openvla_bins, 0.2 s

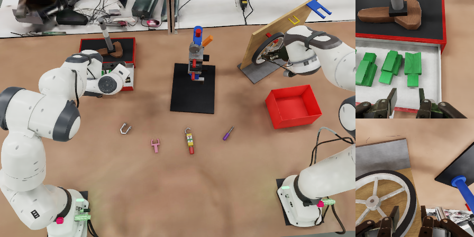R 425 -301 1279, -45 -12 89, -84 40 -37, 39. L -307 -198 1392, -7 -19 98, 99 -13 5, 38. Camera 1267, -1 -41 -91

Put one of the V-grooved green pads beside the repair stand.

128 128 128 128 128 128 110 131 127 130 128 127 128 110
